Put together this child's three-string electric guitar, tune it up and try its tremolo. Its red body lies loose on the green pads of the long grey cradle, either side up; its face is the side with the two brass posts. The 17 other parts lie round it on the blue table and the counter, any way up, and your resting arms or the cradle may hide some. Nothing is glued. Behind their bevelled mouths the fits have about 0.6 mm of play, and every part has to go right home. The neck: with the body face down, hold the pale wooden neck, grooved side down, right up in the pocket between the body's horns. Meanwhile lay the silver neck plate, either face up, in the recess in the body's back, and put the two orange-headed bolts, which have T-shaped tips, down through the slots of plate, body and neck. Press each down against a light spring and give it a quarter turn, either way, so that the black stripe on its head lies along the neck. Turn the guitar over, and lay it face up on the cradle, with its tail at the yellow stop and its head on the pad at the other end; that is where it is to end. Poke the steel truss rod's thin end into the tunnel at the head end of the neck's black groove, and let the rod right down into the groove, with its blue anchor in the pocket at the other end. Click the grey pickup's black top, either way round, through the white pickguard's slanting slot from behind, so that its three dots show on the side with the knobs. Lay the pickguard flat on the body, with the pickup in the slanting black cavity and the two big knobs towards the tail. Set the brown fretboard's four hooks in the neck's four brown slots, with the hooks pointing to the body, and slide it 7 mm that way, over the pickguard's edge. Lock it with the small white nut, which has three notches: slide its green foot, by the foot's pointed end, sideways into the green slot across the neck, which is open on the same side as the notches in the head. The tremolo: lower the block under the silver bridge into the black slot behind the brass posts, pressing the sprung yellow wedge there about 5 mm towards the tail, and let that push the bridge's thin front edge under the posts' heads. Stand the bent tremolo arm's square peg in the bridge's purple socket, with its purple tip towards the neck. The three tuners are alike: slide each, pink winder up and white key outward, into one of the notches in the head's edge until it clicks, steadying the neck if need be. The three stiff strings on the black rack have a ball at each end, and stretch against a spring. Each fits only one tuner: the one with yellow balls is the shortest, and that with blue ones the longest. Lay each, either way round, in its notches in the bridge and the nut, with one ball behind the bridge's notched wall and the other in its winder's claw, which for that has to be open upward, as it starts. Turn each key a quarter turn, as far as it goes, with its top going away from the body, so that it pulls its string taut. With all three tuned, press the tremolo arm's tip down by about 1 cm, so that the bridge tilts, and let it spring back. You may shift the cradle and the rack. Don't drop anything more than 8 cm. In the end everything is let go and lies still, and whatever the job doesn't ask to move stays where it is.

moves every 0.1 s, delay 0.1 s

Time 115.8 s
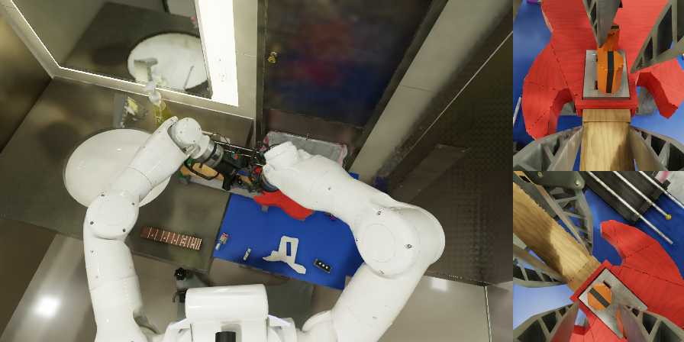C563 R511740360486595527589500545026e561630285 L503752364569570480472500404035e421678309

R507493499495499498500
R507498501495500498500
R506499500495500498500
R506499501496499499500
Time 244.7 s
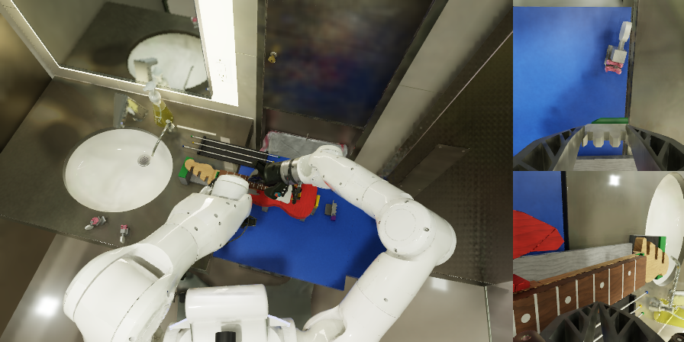C563 R498743364428567519435426517000e577648292 L484741329495598517402491520034e457618261

L488509504500481501490
L488508507500481501490
L487507509500481502490
L489505511501481501490e493506519
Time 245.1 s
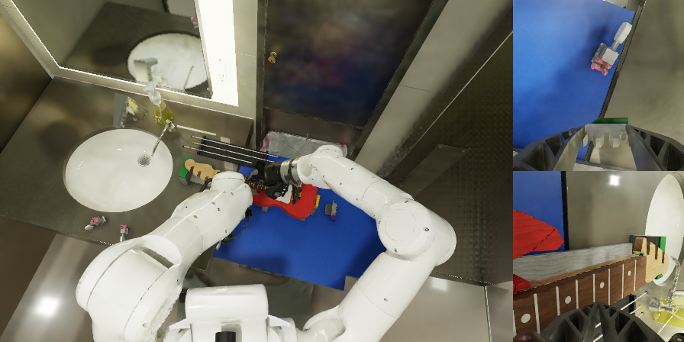C563 R498743364428567519435426517000e577648292 L479744331488598515401490491034e459620265

L489505511501480501490e485505522
L492505510501480499490
L493504512501481499490
L491502515502481500490
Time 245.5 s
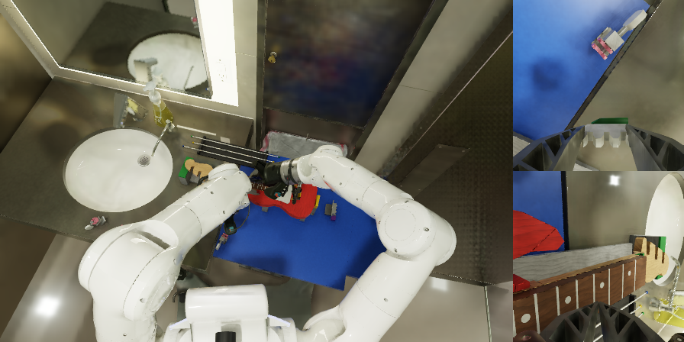C563 R498743364428567519435426517000e577648292 L475746336484598512408490463034e457622272

L493502516502481500490e489508520
L494501517502481499490e484509522
L498501517501480497490
L497499519501480497490
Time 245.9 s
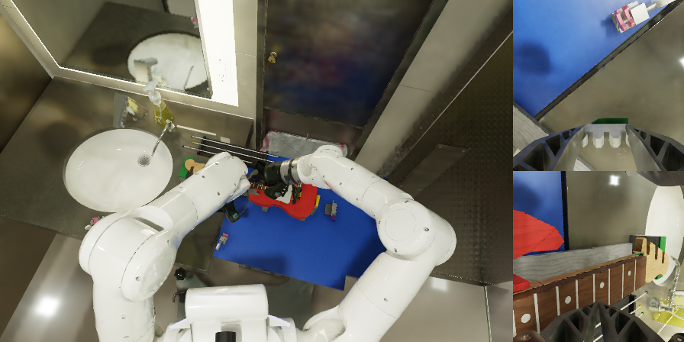C563 R498743364428567519435426517000e577648292 L472746342482598510422492438034e454626278

L496498521502481498490
L496498521502481498490
L497499521502481498490e491512518
L497499514501489499490e489509514
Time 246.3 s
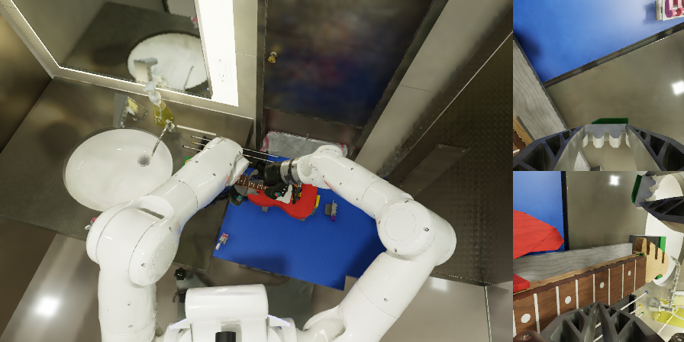C563 R498743364428567519435426517000e577648292 L471745350483598508443496418034e454629284

L500500511500490498490
L500499512501488499490
L498499513501488499490
L498500507500494499490
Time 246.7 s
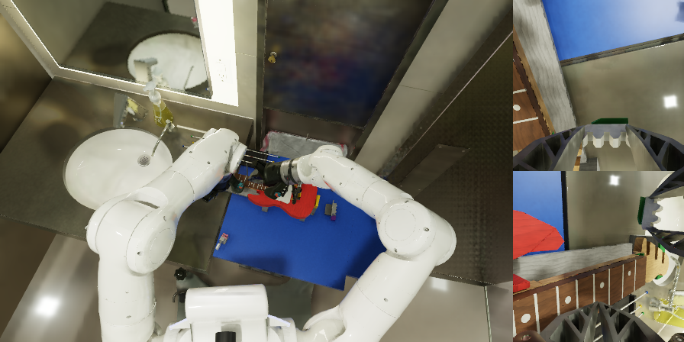C563 R498743364428567519435426517000e577648292 L470745355484598506457499410034e452633288

L498500506500495500490
L498500506500493500490
L498500507501493499490e495506507
L498500507500494499490e494505507
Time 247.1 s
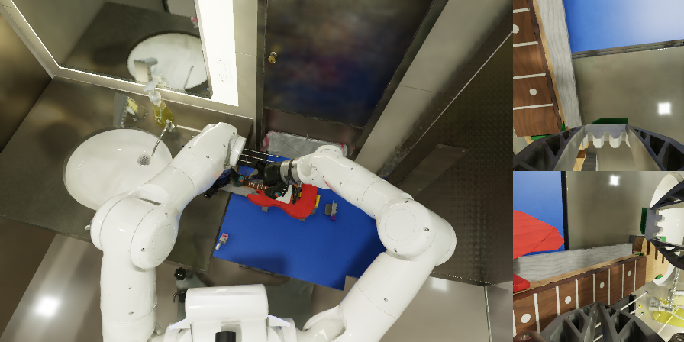C563 R498743364428567519435426517000e577648292 L470745358484599506466500406034e452634290

L500500506500494499490
L500500506500494500490
L499500504500496500490
L499501502
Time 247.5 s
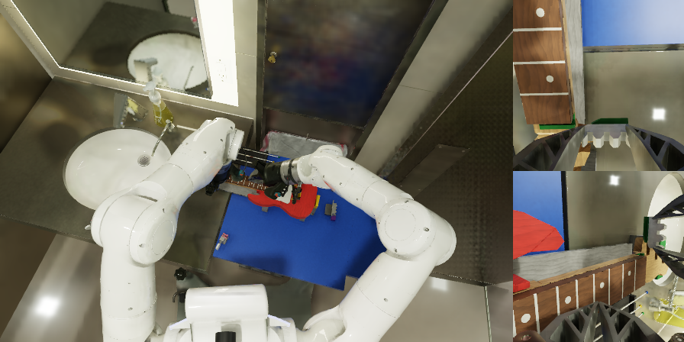C563 R498743364428567519435426517000e577648292 L470744361484599505473500404034e451636292

hold
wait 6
R500504500
R500506501
R500507501
